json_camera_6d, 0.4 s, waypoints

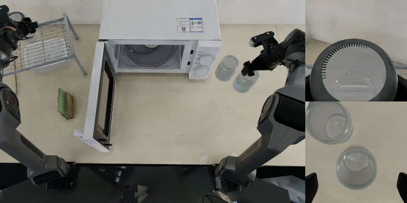R 396 -129 810, -6 17 98, 94 -34 11, 99. L -515 -296 820, -26 -53 81, 95 -31 10, 75. Camera 866, -2 -38 -93
{"right": {"position": [0.396, -0.129, 0.810], "rotation": [-0.350, -0.926, 0.140, 0.935, -0.336, 0.110], "gripper": 0.099}, "left": {"position": [-0.515, -0.296, 0.820], "rotation": [-0.193, -0.791, -0.580, 0.946, -0.308, 0.104], "gripper": 0.075}}

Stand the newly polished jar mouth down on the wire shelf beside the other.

{"right": {"position": [0.396, -0.129, 0.810], "rotation": [-0.349, -0.926, 0.140, 0.935, -0.336, 0.111], "gripper": 0.099}, "left": {"position": [-0.515, -0.294, 0.822], "rotation": [-0.194, -0.792, -0.579, 0.946, -0.308, 0.105], "gripper": 0.089}}
